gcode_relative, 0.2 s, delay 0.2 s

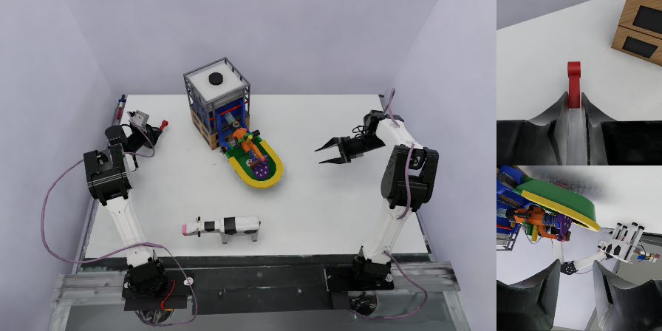R 373 -220 139, 7 76 -64, -89 -24 -39, 36. L 560 368 49, 85 -51 -14, -51 -86 2, 12. Camera -169 60 981, 52 -3 -86, -3 -100 2

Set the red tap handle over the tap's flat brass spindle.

T1 G91 G1 X0.0 Y0.0 Z0.0 A0.0 B0.0 C0.0 S36.9
T2 G91 G1 X0.4 Y0.0 Z-0.4 A0.0 B0.0 C0.0 S0.0
